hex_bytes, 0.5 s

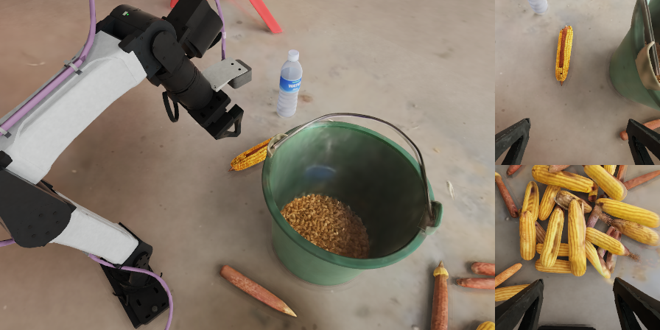R 418 441 -139, 32 90 29, 68 0 -74, 64. L -50 430 455, 37 88 30, 63 0 -78, 90. Camera 725, 0 79 62, 100 -1 0

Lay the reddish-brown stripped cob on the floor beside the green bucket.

6C54DD9339468585444DE886750AED7EB739854000
